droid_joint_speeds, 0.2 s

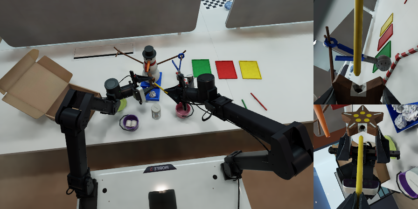R joints 23 74 41 11 -32 92, 322 -69 183, 50 79 -35, -42 -12 -90, 6. L joints -22 122 59 66 54 61, 414 -10 129, 25 -97 2, -47 -14 -87, 48. Camera -101 5 824, 49 -3 -87, -11 -99 -2

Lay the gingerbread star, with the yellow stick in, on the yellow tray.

[0.01, 0.12, -0.02, 0.18, 0.03, 0.03, 1.00, 0.00, 0.00, 0.00, 0.00, 0.00, 0.00, 0.96]
